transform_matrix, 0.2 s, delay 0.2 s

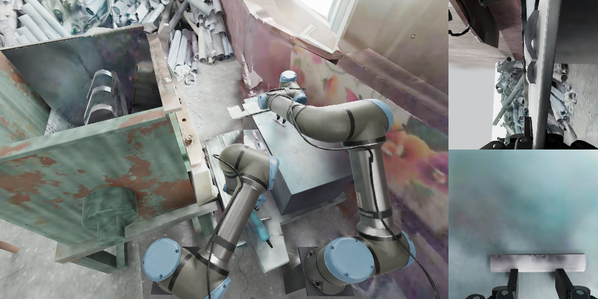R 802 -248 23, 5 -6 -100, 76 65 0, 40. L 607 -34 -12, 100 8 4, 4 -3 -100, 7. Camera -127 66 920, 62 3 -79, 1 -100 -3
right matrix: -0.643 0.764 0.049 0.802 0.761 0.645 -0.062 -0.248 -0.079 -0.002 -0.997 0.023; gripper: 0.040
left matrix: 0.079 0.040 0.996 0.607 -0.996 -0.033 0.080 -0.034 0.036 -0.999 0.037 -0.012; gripper: 0.007

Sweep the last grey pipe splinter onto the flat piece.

right matrix: -0.644 0.764 0.045 0.784 0.761 0.645 -0.061 -0.226 -0.075 -0.005 -0.997 0.020
left matrix: 0.080 0.040 0.996 0.607 -0.996 -0.033 0.082 -0.034 0.036 -0.999 0.037 -0.012; gripper: 0.000
